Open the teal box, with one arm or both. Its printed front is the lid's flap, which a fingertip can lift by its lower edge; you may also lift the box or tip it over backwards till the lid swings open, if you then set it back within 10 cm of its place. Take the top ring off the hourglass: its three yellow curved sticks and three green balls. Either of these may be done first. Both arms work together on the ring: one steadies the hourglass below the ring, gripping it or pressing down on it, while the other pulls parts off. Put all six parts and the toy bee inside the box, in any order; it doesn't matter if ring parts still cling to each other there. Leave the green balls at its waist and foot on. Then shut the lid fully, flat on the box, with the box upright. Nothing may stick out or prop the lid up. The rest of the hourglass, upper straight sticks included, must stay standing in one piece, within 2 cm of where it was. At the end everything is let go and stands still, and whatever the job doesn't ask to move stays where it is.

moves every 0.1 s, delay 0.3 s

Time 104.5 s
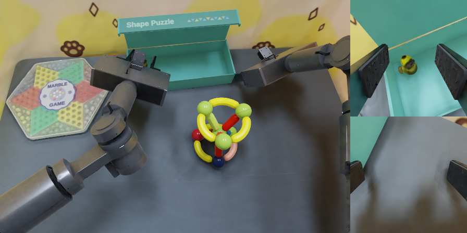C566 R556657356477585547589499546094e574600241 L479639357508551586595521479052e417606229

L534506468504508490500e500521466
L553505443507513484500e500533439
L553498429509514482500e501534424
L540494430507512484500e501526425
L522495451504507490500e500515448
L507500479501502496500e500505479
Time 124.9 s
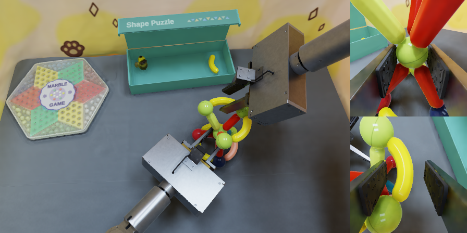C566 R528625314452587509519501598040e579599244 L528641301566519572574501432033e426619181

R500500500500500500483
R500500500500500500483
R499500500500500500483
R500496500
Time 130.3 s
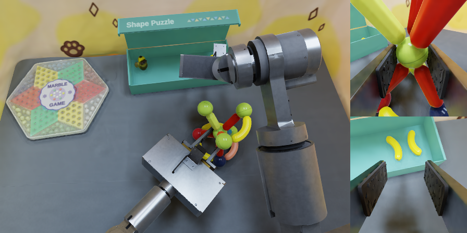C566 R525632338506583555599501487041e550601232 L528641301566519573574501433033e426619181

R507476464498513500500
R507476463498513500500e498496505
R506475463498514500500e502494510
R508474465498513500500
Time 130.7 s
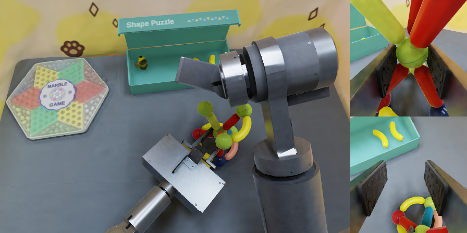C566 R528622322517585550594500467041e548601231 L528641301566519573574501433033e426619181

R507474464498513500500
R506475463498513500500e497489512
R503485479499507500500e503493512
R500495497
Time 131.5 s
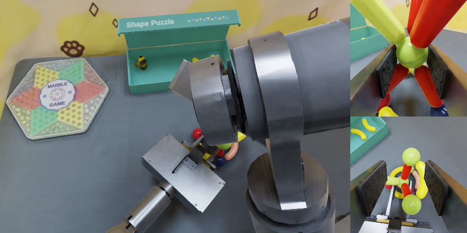C566 R531607301529587541582499443041e545598231 L528641301566519573574501433033e426619181

R509531492500500501500e493524461
R518546484e490533440
R519540483e492526447
R509518491e497511476
R502504497
hold
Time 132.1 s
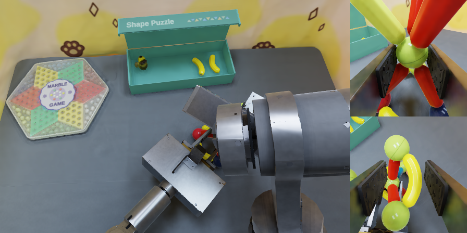C566 R537622296529587540582499443041e543605219 L528641301566519573574501433033e426619181

hold
hold
R500501500500500499460
R500500500500500500460
R500500500500500500479
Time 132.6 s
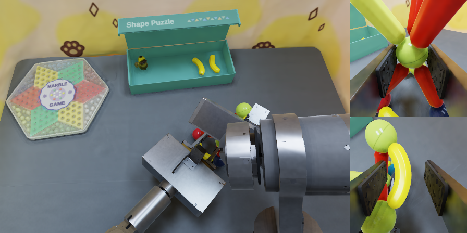C566 R538623295529587540582499443041e542607215 L528641301566519573574501433033e426619181

R500500500500500500483
R500500500500500500483
R500500500500500500483
R500496500
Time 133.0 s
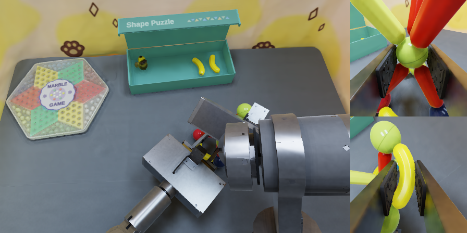C566 R537623295529587541582499443018e542607216 L528641300566519572573501432033e426619181

R500492500
R499484502e511494524
R498476504e514490534
R496472516502492499490
R491471525503484499490
R486471533503482500490e517483537
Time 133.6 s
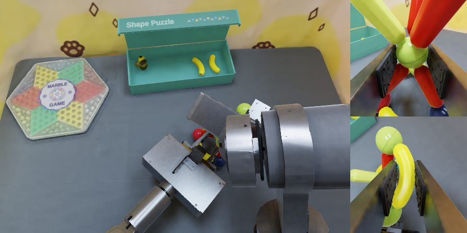C566 R537617296529587540582499443018e544604222 L528641300566519572574501432033e426619181

R483470540503482500490e520478542
R492482525502490499490
R498494507
hold
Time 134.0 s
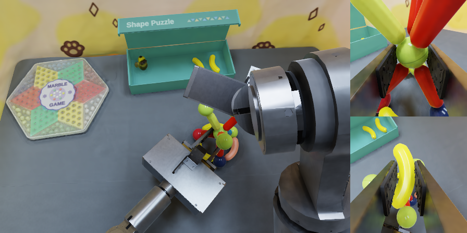C566 R532605309518585549594501465017e549599234 L528641300566519572574501432033e426619181

hold
R500501502e500500500
R498504511500498499490e500499501
R496508522500495498490e500498502
R494512531500493497490e500497503
R492517538500492497490e500497504
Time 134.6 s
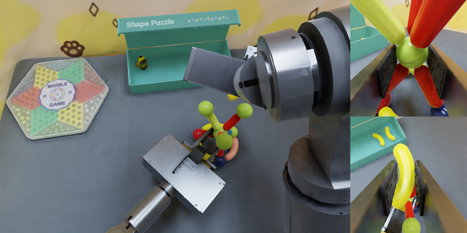C566 R531604313517585551595500468017e551596238 L528641300566519572574501432033e426619181

R490522543501490498490e501497504
R488528546501489498490e501496504
R486534546500488498490e500495505
R484537544500488499490e500495505
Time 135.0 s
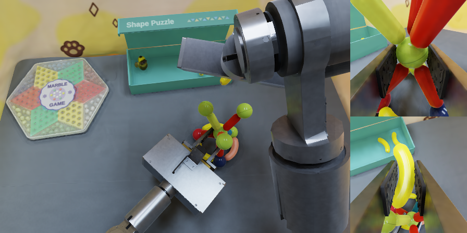C566 R527611329514584553598496481017e551595240 L528641300566519572574501432033e426619181

R483540542501488500490e501495505
R483543537502488501490e502496505
R483543530501489502490e501496505
R483544524501490502490e500494505
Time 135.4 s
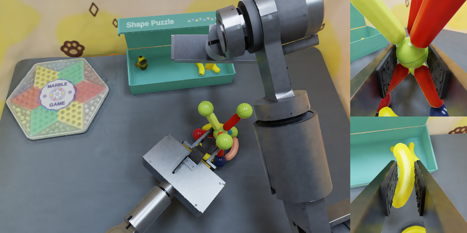C566 R520628348505583555600494499017e551593242 L528641300566519572574501432033e426619181

R483540520502491502490e501495505
R485535515502493502490e501495505
R488530510501494502490e500495504
R489525506501495502490e500496503
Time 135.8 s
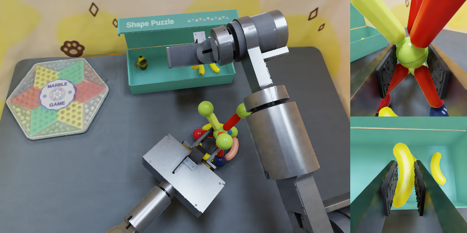C566 R513647359494582557599497515017e551591243 L528641300566519572574501432033e426619181

R492518504501497502490e501498502
R496511502e501499501
R498503501e500500500
hold
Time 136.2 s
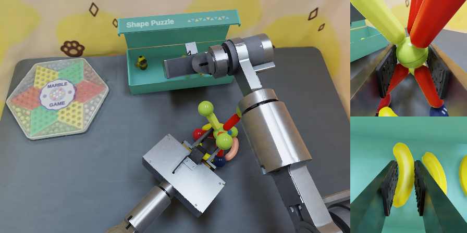C566 R508658362487581558598500522017e552590245 L528641300566519572574501432033e426619181

hold
hold
hold
R500500500501499500536
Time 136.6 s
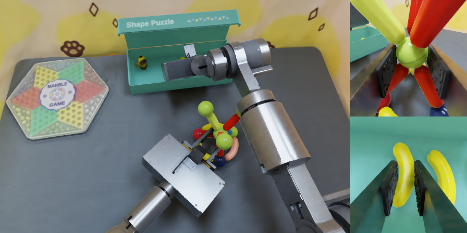C566 R508659362487581558597500522017e552589245 L528641300566519572574501432033e426619181

R500500500500500500536
R500500500500500500523
hold
hold
hold
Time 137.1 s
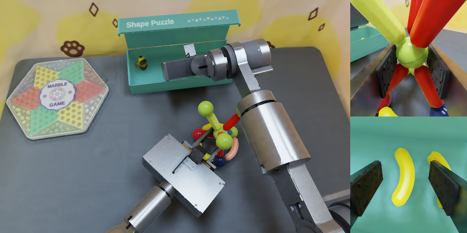C566 R508658363487580558597500522052e552589245 L528641300566519572574501432033e426619181

hold
R501491497
R502483493
R503475485499496499500
R504467480498492499500
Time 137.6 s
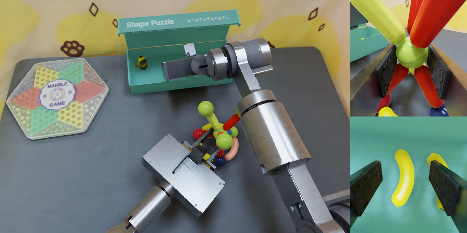C566 R508656363487580558597500523052e552591244 L528641300566519572574501432033e426619181

R506470472497491499500
R507472469498491499500e517517491
R507474468498492499500e520516494
R508475466498491499500
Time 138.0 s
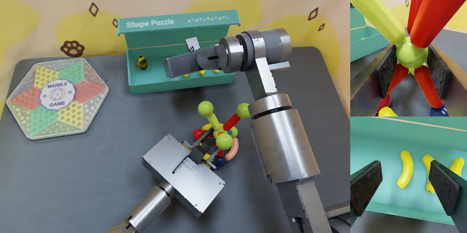C566 R509645356483581556595499531052e553595240 L528641300566519572574501432033e426619181

R508476466498491499500
R507477466498491499500
R507476466498491499500e518506501
R507476466498491499500e519504504
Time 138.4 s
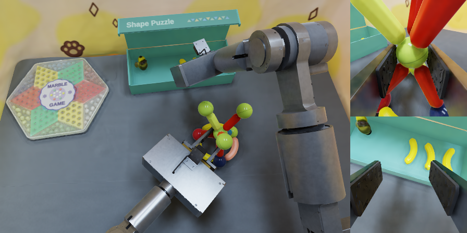C566 R513632340477584550590499545052e560601237 L528641300566519572574501432033e426619181

R509476466498490499500
R508475467498491499500
R508475467498491499500
R508476466498491499500
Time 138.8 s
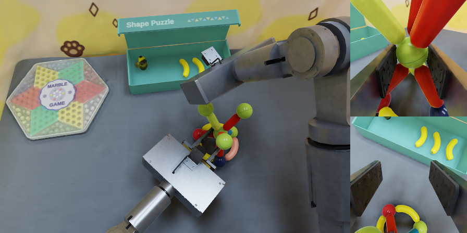C566 R515622325471586543582499557052e565603237 L528641300566519572574501432033e426619181

R505485481499495499500
R501497496e506499504
Re506500502
hold
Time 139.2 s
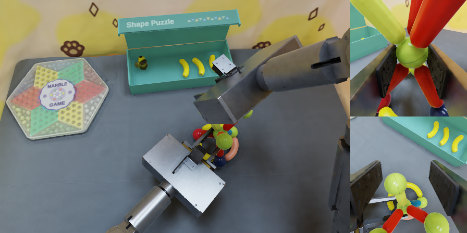C566 R518613312467587537575500566052e567602238 L528641300566519572574501432033e426619181

hold
hold
R497511497e494507489
R494531490e483519468
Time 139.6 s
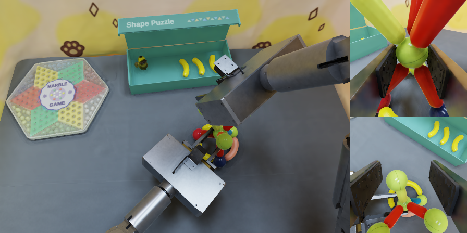C566 R518613312468587537575500566052e567604237 L528641300566519572574501432033e426619181

R494536487e482521463
R497520492e491510481
R499504498
hold
hold
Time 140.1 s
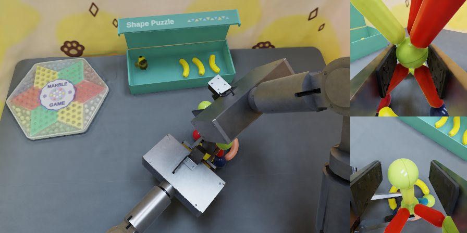C566 R517624309468587536575500566052e563608229 L528641300566519572574501432033e426619181

hold
R501500501500501500460
R500500500500501500460
R500500500500500500467
R500500500500500500468
